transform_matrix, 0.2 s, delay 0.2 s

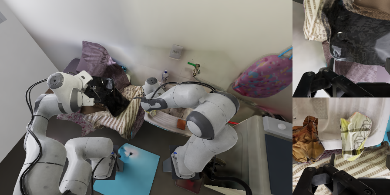R 376 -39 114, 0 0 -100, -92 40 0, 88. L 349 352 381, 46 -2 -89, 0 100 -2, 87. Camera -134 11 1106, 51 -2 -86, 0 -100 3
right matrix: -0.396 -0.918 0.002 0.376 -0.918 0.396 0.005 -0.039 -0.005 0.000 -1.000 0.114; gripper: 0.088
left matrix: -0.886 0.000 0.463 0.349 -0.010 1.000 -0.021 0.352 -0.463 -0.023 -0.886 0.381; gripper: 0.087

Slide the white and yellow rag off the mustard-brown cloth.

right matrix: -0.369 -0.928 0.049 0.374 -0.920 0.372 0.119 -0.047 -0.129 -0.001 -0.992 0.088; gripper: 0.087
